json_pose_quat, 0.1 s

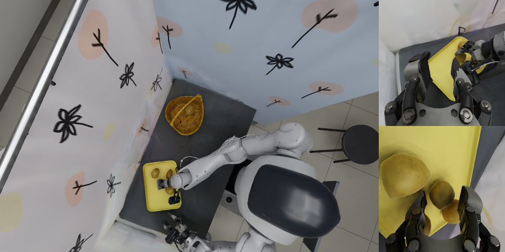R 455 241 39, 42 44 -79, 71 39 59, 58. L 352 354 209, 93 -24 -29, -26 -97 -1, 33. Camera 393 -28 1371, 4 -10 -99, -92 -40 0
{"right": {"position": [0.455, 0.241, 0.039], "rotation": [0.083, 0.458, 0.829, 0.311], "gripper": 0.058}, "left": {"position": [0.352, 0.354, 0.209], "rotation": [0.072, 0.795, -0.109, 0.592], "gripper": 0.033}}

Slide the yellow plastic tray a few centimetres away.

{"right": {"position": [0.448, 0.235, 0.050], "rotation": [0.081, 0.459, 0.828, 0.311], "gripper": 0.057}, "left": {"gripper": 0.032}}
